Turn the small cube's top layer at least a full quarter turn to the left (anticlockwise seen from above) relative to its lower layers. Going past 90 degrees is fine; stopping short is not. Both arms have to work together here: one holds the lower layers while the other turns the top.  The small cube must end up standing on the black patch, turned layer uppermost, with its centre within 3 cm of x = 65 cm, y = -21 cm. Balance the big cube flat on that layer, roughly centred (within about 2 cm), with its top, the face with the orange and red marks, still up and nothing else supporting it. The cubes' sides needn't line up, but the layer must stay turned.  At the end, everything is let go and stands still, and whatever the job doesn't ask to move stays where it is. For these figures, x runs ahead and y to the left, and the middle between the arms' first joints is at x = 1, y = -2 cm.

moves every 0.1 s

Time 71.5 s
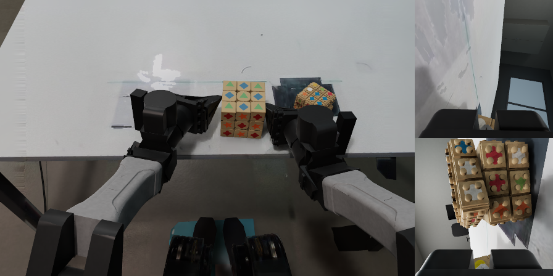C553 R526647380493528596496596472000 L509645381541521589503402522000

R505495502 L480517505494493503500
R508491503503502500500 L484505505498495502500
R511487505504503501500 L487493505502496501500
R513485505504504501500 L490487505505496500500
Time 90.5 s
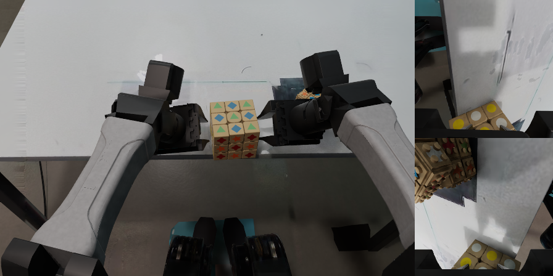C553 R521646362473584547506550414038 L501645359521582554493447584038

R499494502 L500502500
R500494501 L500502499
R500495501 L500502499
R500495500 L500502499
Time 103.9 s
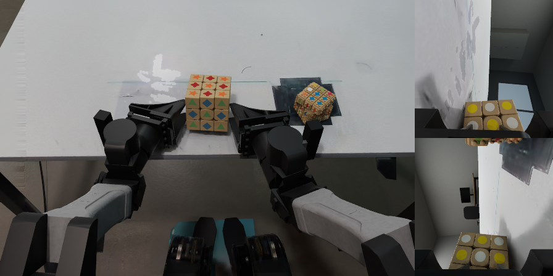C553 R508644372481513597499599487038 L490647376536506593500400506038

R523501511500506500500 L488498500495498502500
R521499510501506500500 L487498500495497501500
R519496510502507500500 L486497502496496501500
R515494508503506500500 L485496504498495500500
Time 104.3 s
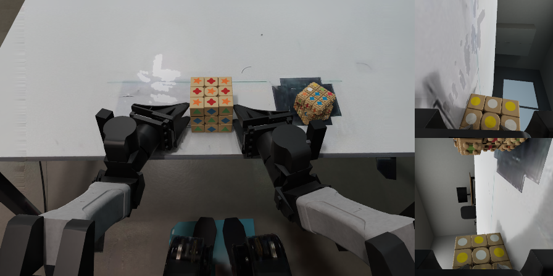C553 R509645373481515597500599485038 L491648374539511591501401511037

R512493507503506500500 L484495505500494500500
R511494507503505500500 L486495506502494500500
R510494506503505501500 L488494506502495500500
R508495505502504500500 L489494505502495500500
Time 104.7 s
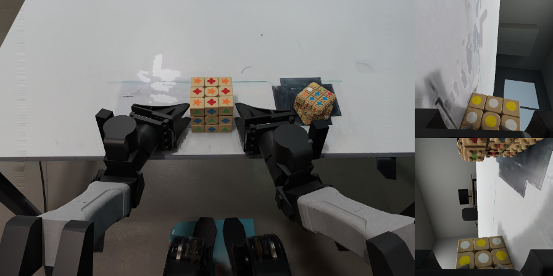C553 R511644374483514598499599486038 L491648374539512591501401513037

R505497503501503500500 L490495505502496500500
R501499502 L491495504502496501500
L495495503502498501500
L500495501
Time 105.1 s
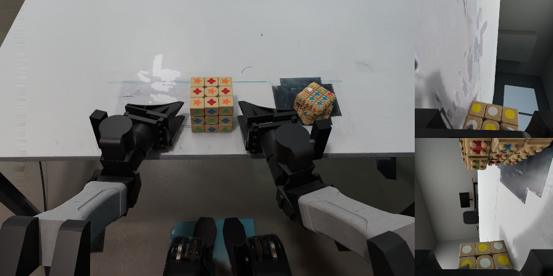C553 R512644375486513598499599487038 L488648376535513593501401513037

R498499500 L504495500
R498499500 L504495499
L504495499
L503496500
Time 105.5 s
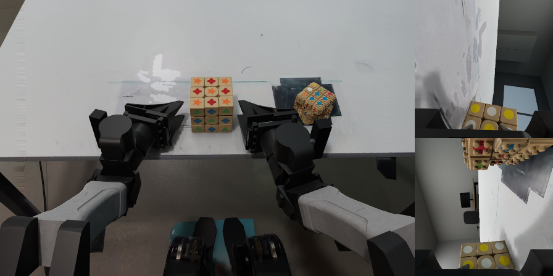C553 R512643375486513598499599487038 L488647376534512593501401513037

L502497500
R499502499 L502498500
R499502499 L501498500
R499502499 L501498500
R499502499
R499502499 L500498500
L500498501
L500498500
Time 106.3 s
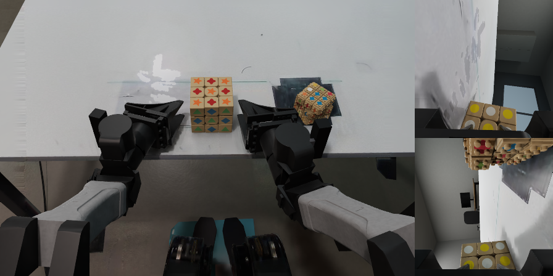C553 R512643375486512598499599487038 L488647376534512593501401512037

hold
hold
hold
hold
R500503504500496500500 L503501501500496500500
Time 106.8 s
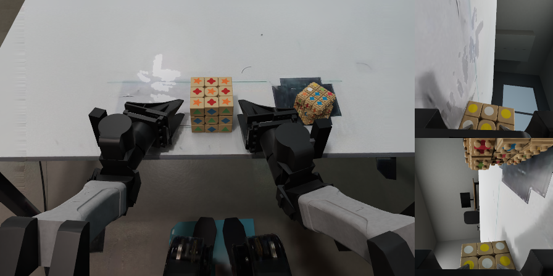C553 R512643375485512598499599487038 L488646376535511593501401511037

R499505506500494500500 L504502501500493500500
R499506509500492500500 L504502502500491500500
R500510511499492500500 L504503501499490500500
R498515510498494499500 L503505501499492500500
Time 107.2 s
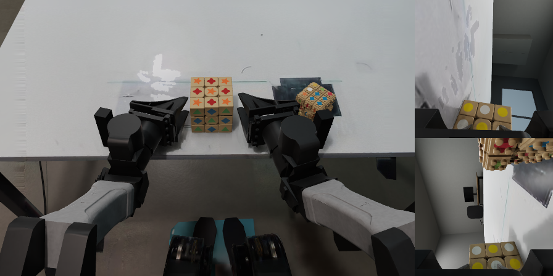C553 R512640377480509597498600490038 L491644377530509595502400509037

R495518508497496499500 L500508501498493499500
R493517505496497499500 L498510501497495499500
R494515504497498499500 L497511501497496499500
R497514502497499499500 L497511500496497499500
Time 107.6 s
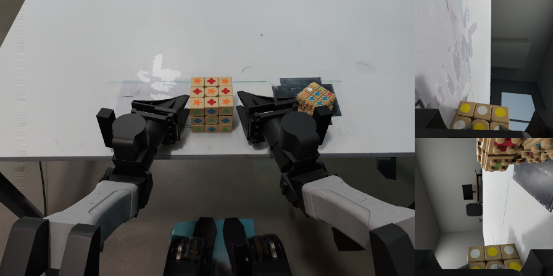C553 R511640378478510597499599490038 L491644377527508596502400508037

R497515502 L498512499496497499500
R498516502497499499500 L498511499496498499500
R498516502 L499511499497498499500
R499514501 L499511499497499499500
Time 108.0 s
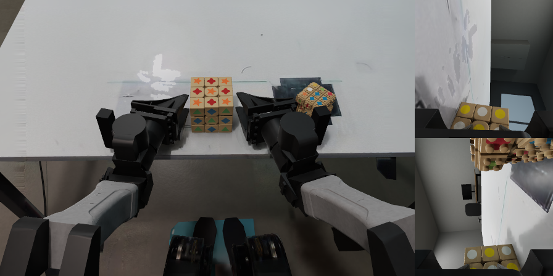C553 R511643379478511597499599488038 L491644378526508596501400508037

R499510500 L500511498497499499500
R499503500 L500511498497499499500
L500510499
R500497500 L500506500
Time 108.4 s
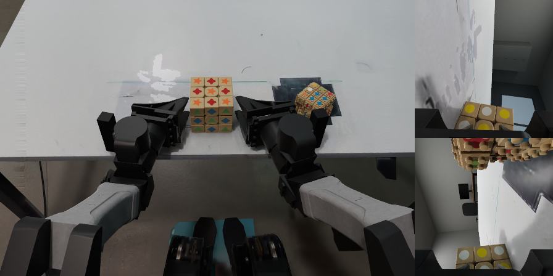C553 R511645379477513596500599486038 L491645377525510596500401510037

R500498500 L500504500
R500498500 L500504500
R500498500 L500504500
R500498500 L500504500
R500498500 L500504500
R500498500 L500504500
R500498500 L500504500
L500504500
R500498500 L500503500
R501498501 L500503500
R501498501 L500503500
R500498500 L500503500
R499498500 L500503500
L500503501
L500502500
L500502500
L500502500
L500502500
L500502500
L500502501
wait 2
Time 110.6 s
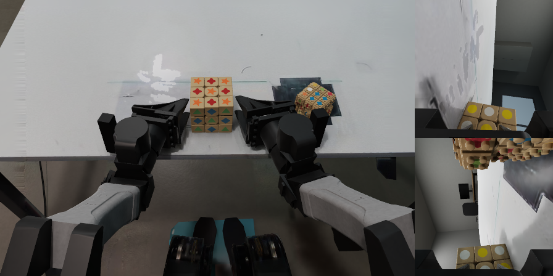C553 R511645379477513596500599487038 L491647377525511596500401511037

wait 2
L500498500
R497500499 L503498499500501500500
R494500497500499500500 L506498499
R493500497 L508498498500502500500
R491500496 L510498498
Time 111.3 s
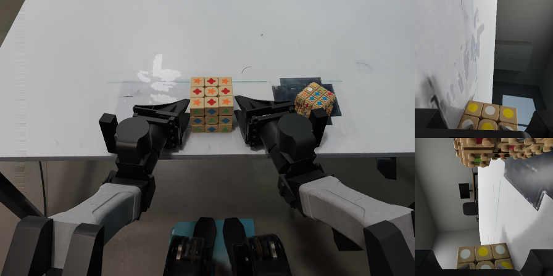C553 R511644379477513596500599487038 L491647377525511596500401511037

R490500496500498500500 L509498498
R491500496 L509498498500502500500
R491500498500500500500 L511498498500501500500
R488500500 L513498499500500500500
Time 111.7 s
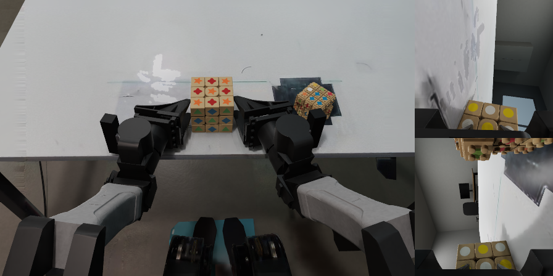C553 R510644378478513597500599487038 L492647377524511596500401511037

R489500500 L513498499
R489501499 L512498498
R489502497 L512498498
R488502496 L512498497
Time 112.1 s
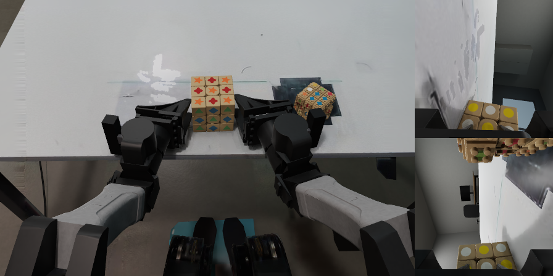C553 R510644379479512597500599488038 L492647377522511597500401511037

R488502496 L512498497
R488502496 L512497497
R488501496 L511498497
R489502496 L511498497500503500500
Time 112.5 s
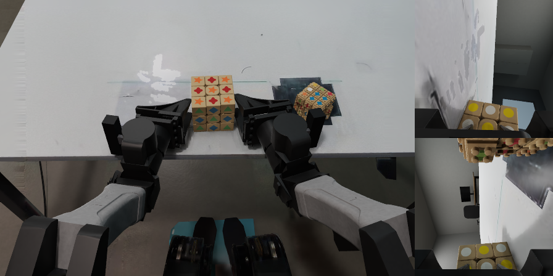C553 R510644380480512597500599488038 L492647377521511597500401511037

R489502495 L511498497500503500500
R490502495 L510497497500503500500
R490502495 L510498497500503500500
R490502495 L510498497500503500500
R491502495 L509498498500503500500
R491501495 L509498498500503500500
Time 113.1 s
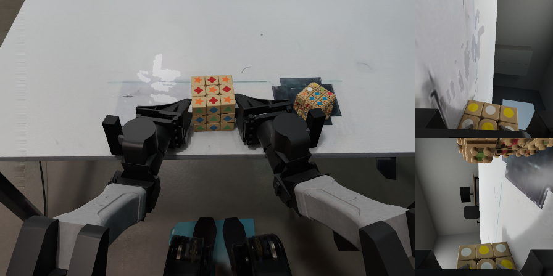C553 R510644380481512597499599488038 L492647378521511597500401512037

R491501496 L509498498500503500500
R491501496 L508498497501503500500
R491501496 L508498497501503500500
R492501496 L508498497501503500500
R492501496 L508498497501503500500
R492501496 L508498497501503500500
R492501496 L508498497501503500500
R492501496 L508498497501503500500
R492501496 L508498497501503500500
R492501496 L507498497501503500500
R492501496 L508498497501503500500
R492484496500498500500 L508482498502503500500
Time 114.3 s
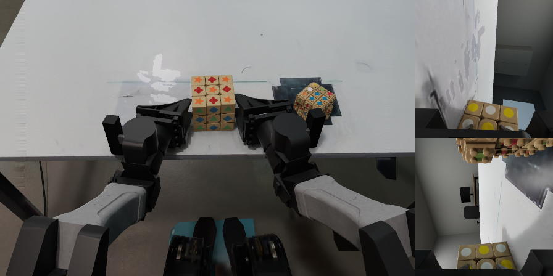C553 R510644380481512597499599487038 L493647378521512597500401512037

R492467496 L508466498502503500500
R492451496502498500500 L508450499503503500500
R492435494503497500500 L508434498505503500500
R492420492506497501500 L508419497508503499500
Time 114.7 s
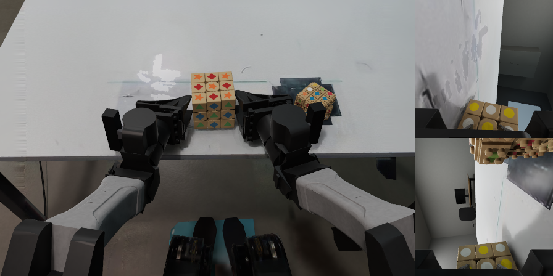C553 R510641381482517597501598482038 L492644378520518596501402518037

R492426492508497502500 L508423496511503499500
R492422491509496502500 L508419496512504499500
R493424490508496501500 L510422495511504499500
R495423490507496501500 L512422495509504500500
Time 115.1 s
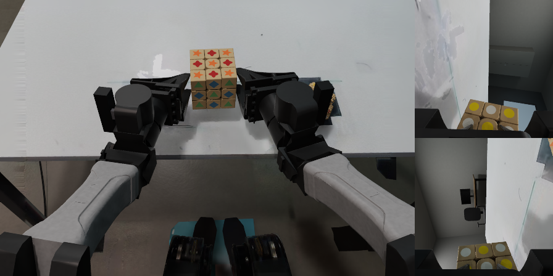C553 R510626382482514597500599486038 L493629380520515597501401515037

R509427489507496501500 L526426494510504500500
R522432487507496501500 L539430493510505500500
R535448487506496500500 L553446491510505499500
R542463489505495500500 L559462490508506499500
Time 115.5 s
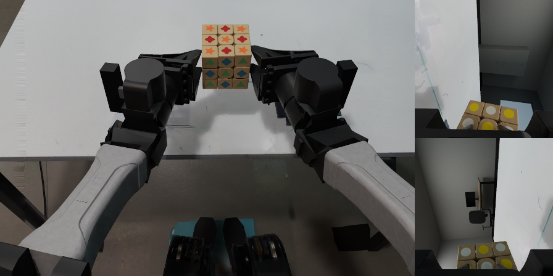C553 R518612383485510598499599490038 L501615380521510597501401510037

R532477488504494500500 L550476492507505499500
R528489487503493499500 L546489495505504500500
R527495486503493499500 L545495500505503499500
R522494487503493499500 L540494501505503499500
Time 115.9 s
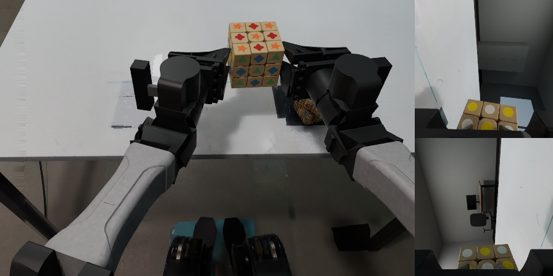C553 R531612383487511598498599489038 L514615379522511597502401511037

R528490487504493499500 L546490499506504498500
R530484486506493499500 L548484499507504498500
R525479485507493499500 L543479498508504497500
R527479485507493499500 L546479498509504497500
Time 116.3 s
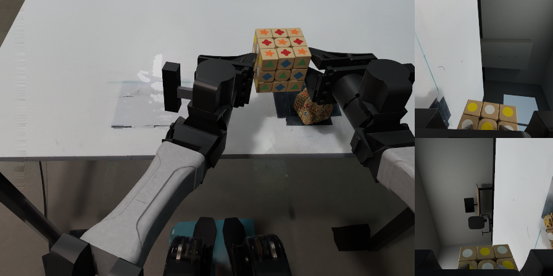C553 R544615383487512598497599487038 L526617379523512596504401512037

R528480485507493499500 L546481498509503496500
R523482486507493499500 L541483499508503496500
R526486486506493499500 L544488499507503496500
R524488486506493498500 L543490499507503497500
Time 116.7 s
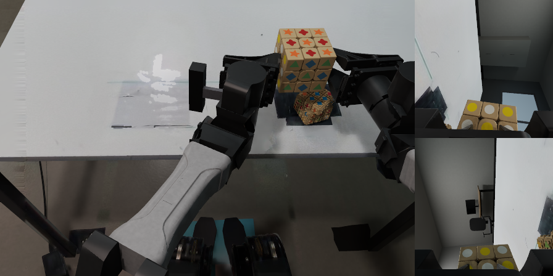C553 R555615383488511599496599488038 L538618380524510596504401510037

R521488486506493498500 L540490500507503496500
R514493487505492498500 L533496500505502496500
R506496488504491498500 L525499501503502497500
R500498490503491498500 L519501502502502497500
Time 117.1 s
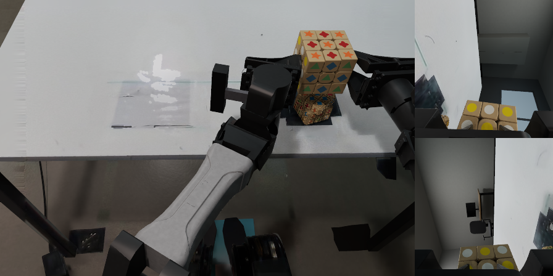C553 R564616382490511599496599488038 L547619380526509596505400508037

R495497490503491499500 L513500502502501497500
R492500491503490499500 L510504502502501497500
R491503491502490499500 L509506502501501497500
R491505492502491499500 L510509502501502497500
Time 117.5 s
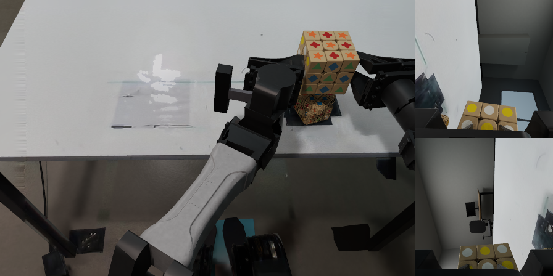C553 R565617382489512599497599488038 L548620380525510596504400509037

R493507493502491499500 L511510502501502497500
R493507493502492499500 L512510501501502497500
R494506493502492500500 L512509501501502497500
R493503493503492500500 L512506501501502497500
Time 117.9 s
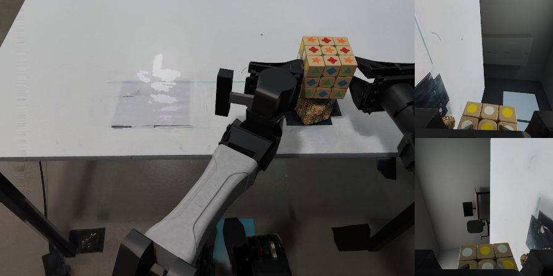C553 R566621382489514598497599485038 L548624381525512596504401511037

R493499493503492500500 L511501499502502497500
R492496492504492500500 L511499499503502497500
R492494492504492499500 L510497498503502497500
R492494492504492499500 L510496498503503497500
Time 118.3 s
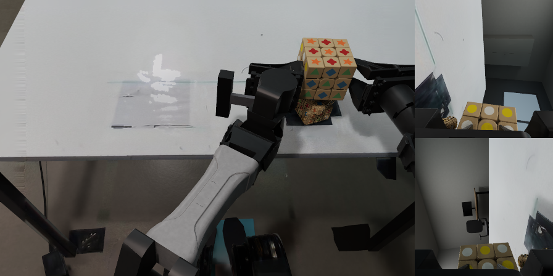C553 R566622383489515598497599485038 L549625381524512596504401512037

R492494492504492499500 L510496498503503497500
R492494492504492500500 L510496498503503497500
R492494492504492500500 L510496498503503497500
R492494492504492500500 L510496498503503497500
R492494492504493500500 L510496498503503497500
R492494492504493500500 L510496498503503497500
R492494492504493500500 L510496498503503497500
R492494492504493500500 L510496498503503497500
R492494492504493500500 L510496498503503497500
R493500491505493500500 L511503497504503497500
R493507491505493499500 L511509496504503497500
R493506491505493500500 L511509496504503497500
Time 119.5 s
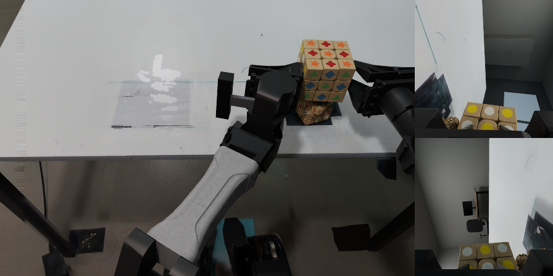C553 R566624382488514598497599485038 L549627382524513596504401512037

R493508492504493500500 L511510496504503497500
R493503492506493500500 L511504495505503497500
R493498492506493500500 L511500495506503496500
R493501492505493500500 L511503495505503497500
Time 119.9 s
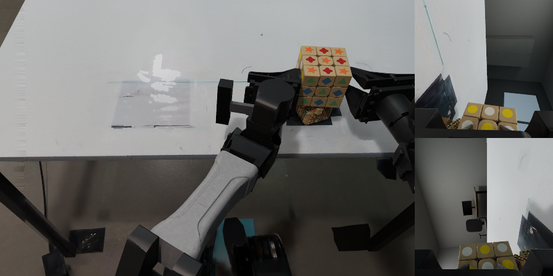C553 R566627382488513598497599486038 L549630382524511596503401511037

R494503493504493500500 L511505494504503497500
R494505493504493500500 L511506494503503498500
R494507493503493500500 L511509494502504498500
R494509492502494500500 L511510493501504499500
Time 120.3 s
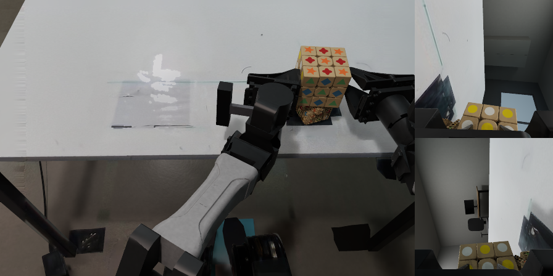C553 R566627382487511599498599489038 L549630382524509597502400509037

R494510492501494500500 L511511493501504499500
R494511492501494500500 L511512493500504500500
R494511492500494500500 L511512493500504500500
R494511493500494501500 L511512493500504500500
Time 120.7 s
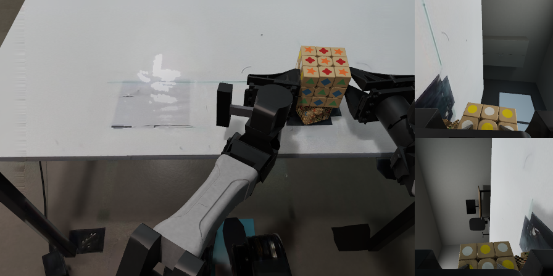C553 R566627382487509599498600491038 L549630382524508597501400508037

R494511493499494501500 L511512493499504500500
R494511493499494501500 L511512493499504501500
R494511492499494501500 L511512493499504501500
R494511492499494500500 L511512493499504501500
R494511492499494500500 L511512493499504501500
R494511492499494501500 L511512493499504501500
R494511492499494501500 L511512493499504501500
R494511492499494501500 L511512493499504501500
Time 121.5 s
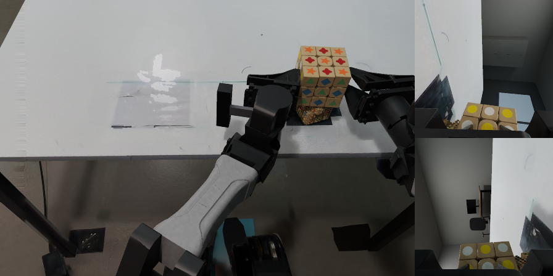C553 R566627382487509599498600491038 L549630382523507597501400507037

R494511492498494501500 L511512493499504501500
R494511492498494501500 L511512493499504501500
R494511492498494501500 L511512493499504501500
R504505498499500500500 L499510501498499500500
R513498503500505500500 L488509509498494500500
R513498503500505500500 L488508508498494500500
R523498504500508500500 L479509513498492500500
